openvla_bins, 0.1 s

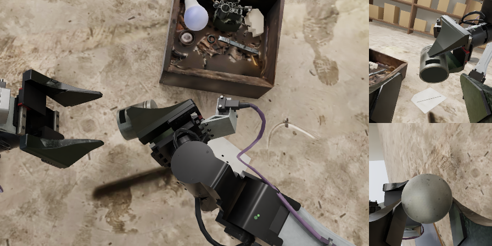R -71 -5 606, -47 -69 55, 30 46 84, 57. L -154 -10 587, 93 -27 -25, 14 89 -44, 87. Camera 866, 17 -22 -96

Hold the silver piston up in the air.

128 128 128 128 128 128 46 128 128 128 128 128 128 255
